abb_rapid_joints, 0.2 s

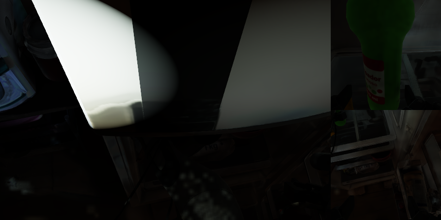R joints -6 -91 -11 -168 -7 106 -9, 243 -309 256, 48 0 -88, 0 -100 0, 89. L joints 82 -60 -114 -126 -33 188 -40, 651 -32 68, 86 16 -48, 19 -98 0, 89. Camera 35 -14 1091, 39 2 -92, 6 -100 0
T_ROB_R: MoveAbsJ [-5.9,-91.1,-10.5,-168.4,-6.8,105.6,-8.6], vmax, fine, tool0;
T_ROB_R: g_MoveTo 89.1;
T_ROB_L: MoveAbsJ [82.2,-60.2,-113.8,-125.7,-33.1,188.1,-39.9], vmax, fine, tool0;
T_ROB_L: g_MoveTo 89.1;

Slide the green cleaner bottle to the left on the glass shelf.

T_ROB_L: MoveAbsJ [85.2,-60.4,-115.7,-124.2,-32.1,191.6,-39.3], vmax, fine, tool0;
T_ROB_L: g_MoveTo 89.2;
